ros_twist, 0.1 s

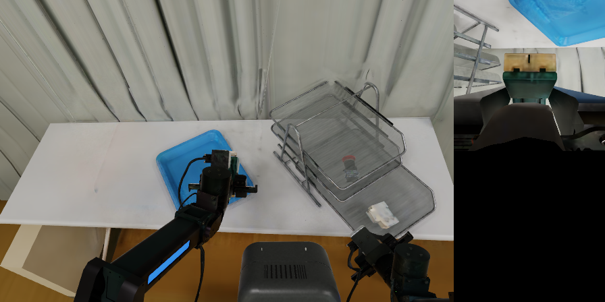R 331 -212 103, 79 24 -56, -52 75 -42, 33. L 447 144 222, 83 -4 -56, 5 100 0, 43. Camera -6 1 956, 58 17 -80, 10 -99 -14

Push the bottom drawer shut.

right_twist: {linear: {x: -0.011, y: 0.015, z: -0.010}, angular: {x: -0.10, y: -0.17, z: 0.08}}
right_gripper: {position: 0.031}
left_twist: {linear: {x: -0.021, y: -0.059, z: 0.026}, angular: {x: -0.04, y: -0.02, z: -0.20}}
left_gripper: {position: 0.036}
